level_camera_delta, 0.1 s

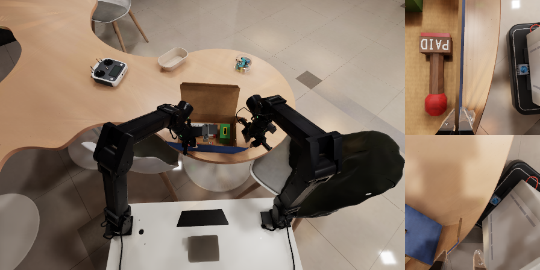R 202 781 439, -12 99 -8, 55 0 -84, 21. L -28 819 454, 42 91 -5, -7 -2 -100, 2. Camera 875, 0 85 53, 100 -1 0

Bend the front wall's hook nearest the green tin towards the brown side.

R501505501500501501501 L501501497497500500498
